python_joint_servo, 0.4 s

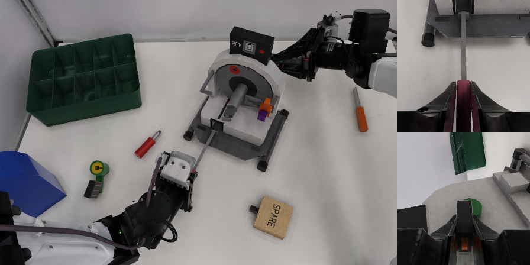R joints 2 122 86 5 -60 62, 490 -123 180, 40 88 -26, -10 -24 -97, 16. L joints -58 89 14 55 -33 -10, 252 69 76, 88 -38 -27, -40 -92 -1, 16. Camera -3 6 703, 50 7 -86, 4 -100 -5
right.servo_j([0.042, 2.130, 1.496, 0.085, -1.041, 1.088])
right.gripper.move(0.016)
left.servo_j([-1.012, 1.550, 0.249, 0.956, -0.580, -0.177])
left.gripper.move(0.016)

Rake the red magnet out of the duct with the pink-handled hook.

right.gripper.move(0.004)
left.servo_j([-0.997, 1.561, 0.255, 0.986, -0.559, -0.161])
left.gripper.move(0.000)
